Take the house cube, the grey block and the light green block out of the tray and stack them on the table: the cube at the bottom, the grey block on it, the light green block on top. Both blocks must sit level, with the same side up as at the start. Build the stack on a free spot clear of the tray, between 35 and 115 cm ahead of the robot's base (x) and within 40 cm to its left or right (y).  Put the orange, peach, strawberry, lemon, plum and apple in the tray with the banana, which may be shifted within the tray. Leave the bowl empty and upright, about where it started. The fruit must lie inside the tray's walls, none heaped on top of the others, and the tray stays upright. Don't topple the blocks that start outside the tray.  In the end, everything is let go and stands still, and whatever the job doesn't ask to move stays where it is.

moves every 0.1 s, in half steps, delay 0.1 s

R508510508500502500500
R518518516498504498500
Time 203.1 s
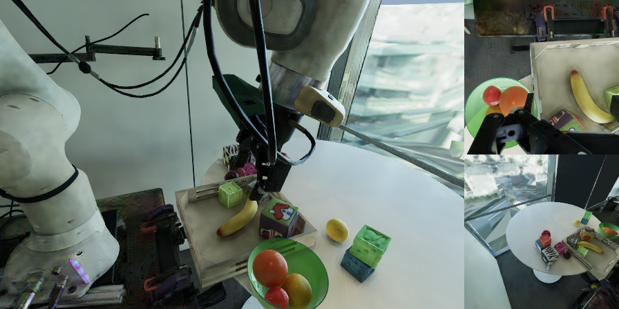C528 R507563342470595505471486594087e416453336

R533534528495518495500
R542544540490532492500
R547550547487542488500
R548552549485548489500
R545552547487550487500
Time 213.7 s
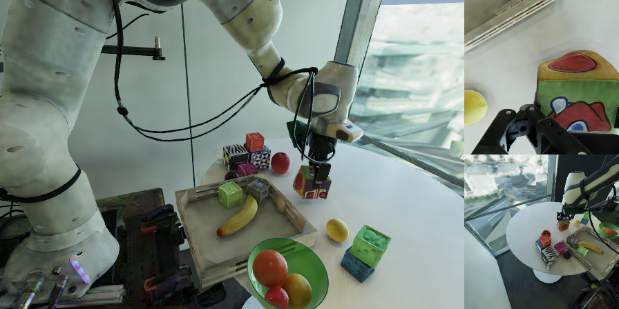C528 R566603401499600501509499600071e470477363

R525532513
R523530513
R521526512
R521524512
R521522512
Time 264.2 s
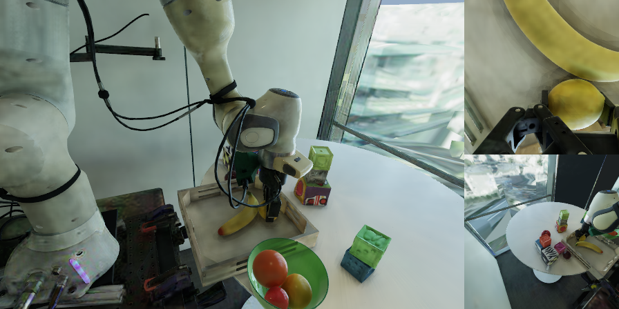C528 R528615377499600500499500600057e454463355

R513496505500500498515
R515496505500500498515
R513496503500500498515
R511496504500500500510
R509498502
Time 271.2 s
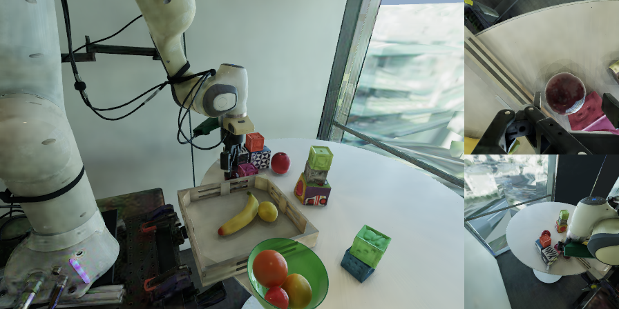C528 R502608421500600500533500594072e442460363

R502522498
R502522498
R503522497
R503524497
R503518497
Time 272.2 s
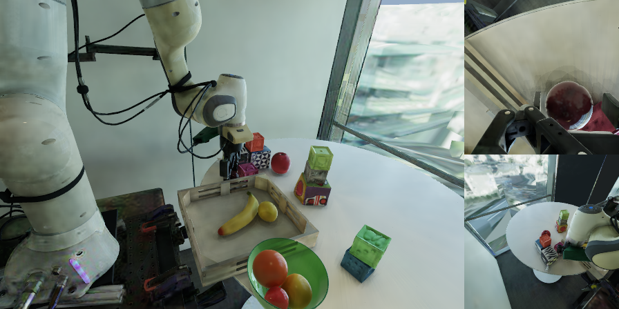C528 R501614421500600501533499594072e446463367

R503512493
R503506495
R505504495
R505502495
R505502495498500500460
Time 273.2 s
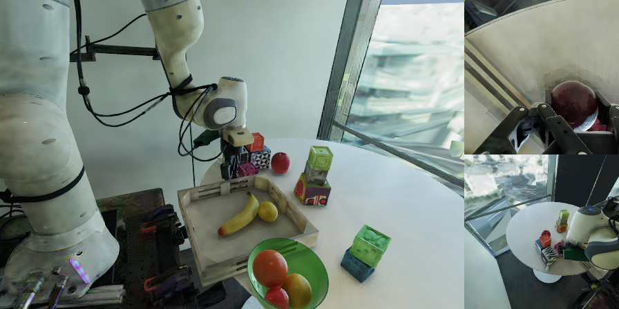C528 R502616420500600500533500594051e447463367

R498502500500500500460
R498502500500500500460
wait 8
R493486497
R489472494
R483438487
R477404479
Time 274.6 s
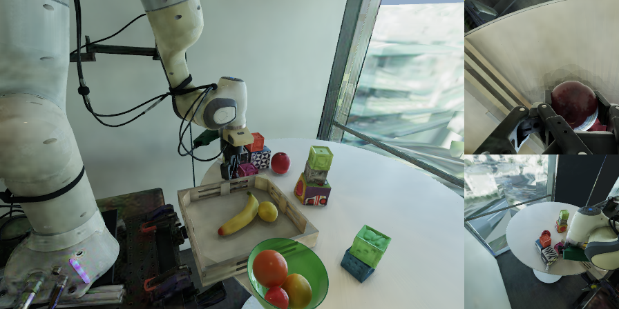C528 R501616420501600500533500594051e446463367

R477378454
R479364431
R486386407
R492412391
R496440388
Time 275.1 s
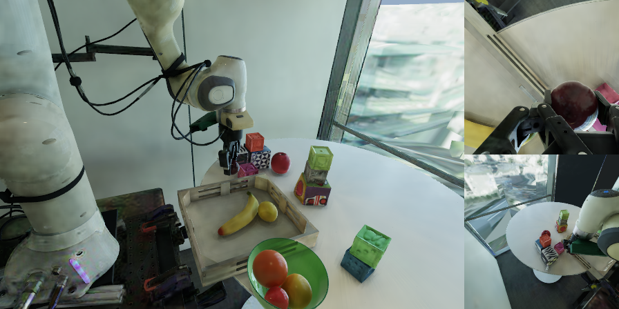C528 R501600413501600500534500594051e435457357

R498468390
R499488394
R496496417
R496520435
R498536453
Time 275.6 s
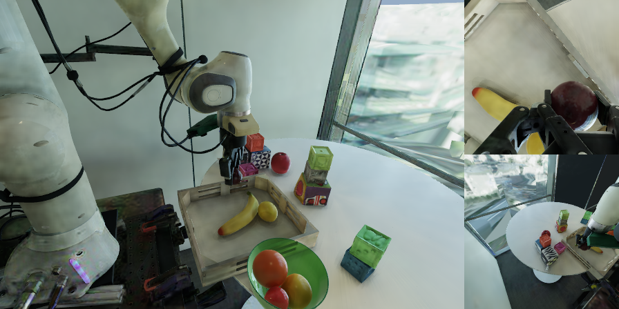C528 R502598395500600499535501594051e429454349

R497538468
R500544480
R502542491
R503540497
R504534499
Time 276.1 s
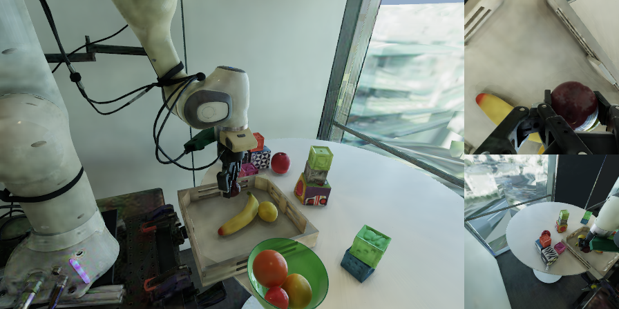C528 R501605390501600499535500594051e432455351

R504528499
R504520501
R505516503
R505512505
R505508505
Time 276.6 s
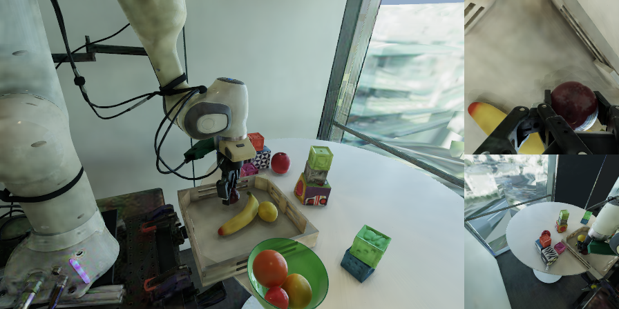C528 R500612390500600499534501594051e438457355

R505506505
R508502507
R508502507
R508500507
R508498507
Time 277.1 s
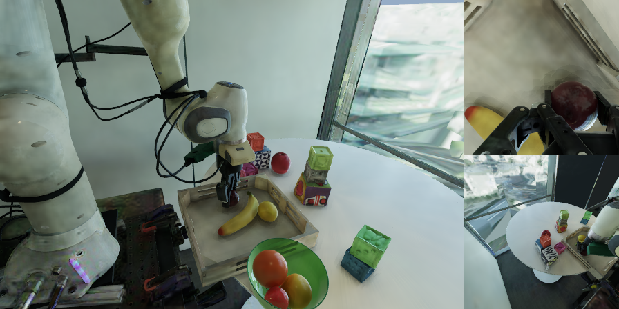C528 R500614390500600499534501594051e440458356

R508496507
R508494507
R508494507502496502515
R508494507502498502515
R507496503500498500515
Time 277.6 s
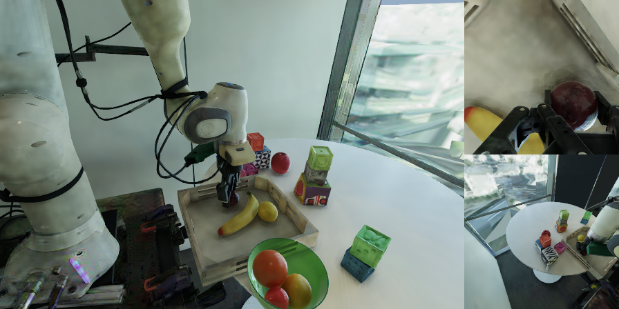C528 R500615391500600500534500594053e440458356

R503498497500500500510
R501500496
R499500494
R497500497
hold
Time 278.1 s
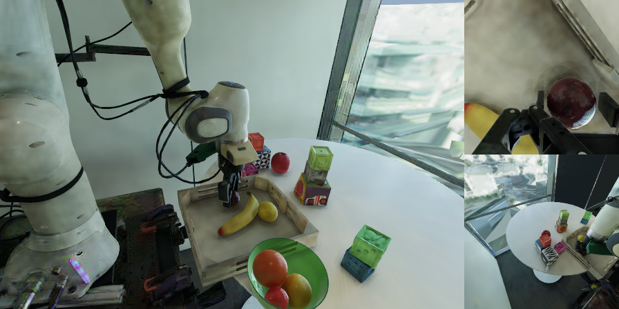C528 R501614391501600501534499594065e440458356

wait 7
R499486496
R498474490
R505446495
R516422497500498500500
R539404520500492498500
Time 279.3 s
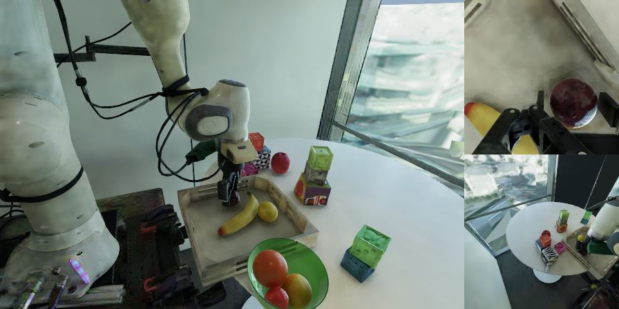C528 R501612390499600500533501594065e439457355

R559398542502486498500
R568410559502482498500
R566430567502480500500
R563446572500480500500
R543470556500484502500
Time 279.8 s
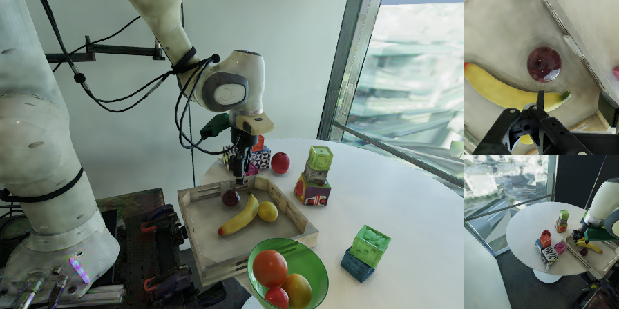C528 R511596398501600500525500597065e433455351

R546478559500484502500
R551482562500482502500
R559478573500480502500
R546486561500484502500
R549486565500484502508
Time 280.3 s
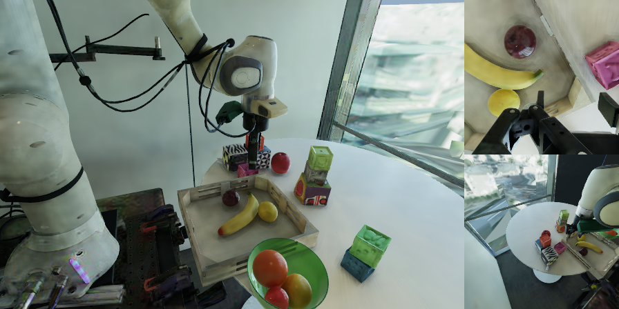C528 R518590406501600500517500599065e436456354

R552486570500482502508
R560482579500480502506
R549488565500484502500
R552492568498484502505
R557494571498482502505
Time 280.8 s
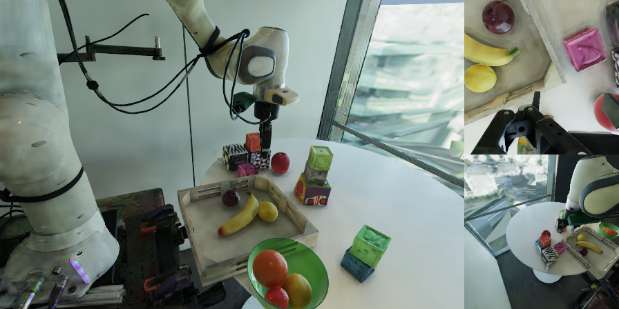C528 R528585417501600500506500600073e442459359

R565492582498480502505
R552498566500484502500
R554506570500484502505
R559514573500482502505
R565516582498480502500
